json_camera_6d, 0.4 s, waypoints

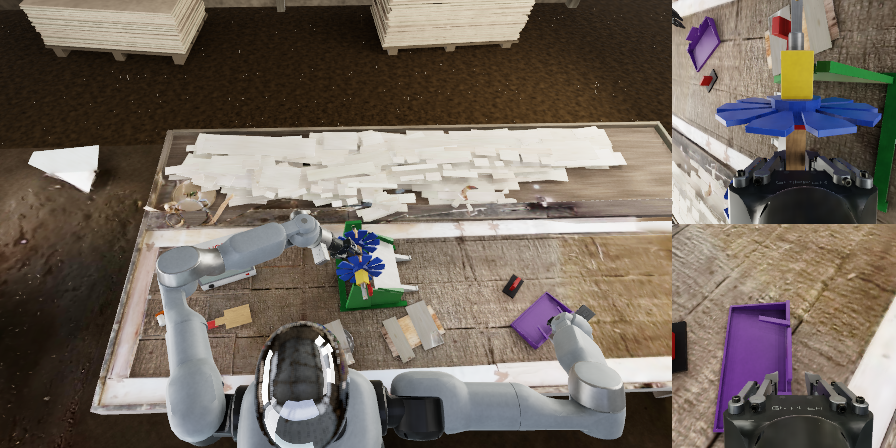R 779 370 1339, 40 25 88, 60 66 -46, 32. L 80 112 1343, 62 32 72, -76 47 45, 22. Camera 1412, 2 -55 -84
{"right": {"position": [0.779, 0.370, 1.339], "rotation": [0.695, -0.709, -0.117, 0.597, 0.660, -0.455], "gripper": 0.032}, "left": {"position": [0.080, 0.112, 1.343], "rotation": [0.194, 0.824, -0.533, -0.761, 0.469, 0.449], "gripper": 0.022}}

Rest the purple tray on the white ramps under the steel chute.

{"right": {"position": [0.797, 0.386, 1.388], "rotation": [0.695, -0.708, -0.125, 0.602, 0.668, -0.438], "gripper": 0.032}, "left": {"position": [0.078, 0.100, 1.355], "rotation": [0.194, 0.828, -0.527, -0.759, 0.467, 0.454], "gripper": 0.000}}
